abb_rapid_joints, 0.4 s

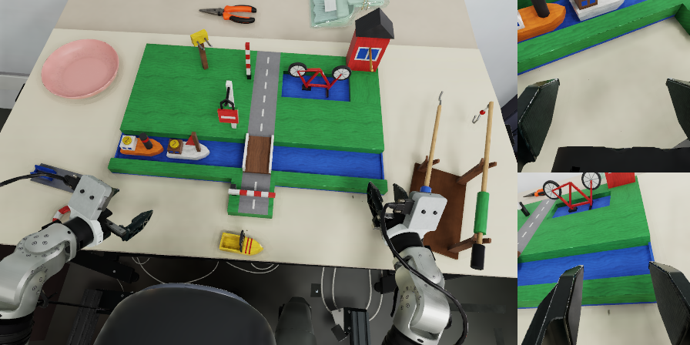R joints -5 -22 -30 -25 37 50 15, 327 -246 98, 96 16 -23, 11 -96 -24, 46. L joints 11 56 32 -37 -57 60 -18, 258 218 86, 70 -37 -61, -43 -90 5, 80. Camera 79 -37 660, 42 4 -91, 9 -100 0
T_ROB_R: MoveAbsJ [-5.2,-22.1,-30.0,-24.7,37.3,50.2,15.0], vmax, fine, tool0;
T_ROB_R: g_MoveTo 45.9;
T_ROB_L: MoveAbsJ [10.6,56.3,31.5,-36.7,-56.9,60.0,-18.3], vmax, fine, tool0;
T_ROB_L: g_MoveTo 80.1;

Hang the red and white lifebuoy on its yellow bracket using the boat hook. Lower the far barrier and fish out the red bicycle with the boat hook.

T_ROB_R: MoveAbsJ [-12.4,-29.4,-38.8,-27.6,41.9,75.8,-0.1], vmax, fine, tool0;
T_ROB_R: g_MoveTo 45.5;
T_ROB_L: MoveAbsJ [21.2,42.7,40.8,-32.5,-47.0,50.0,-15.0], vmax, fine, tool0;
T_ROB_L: g_MoveTo 80.3;
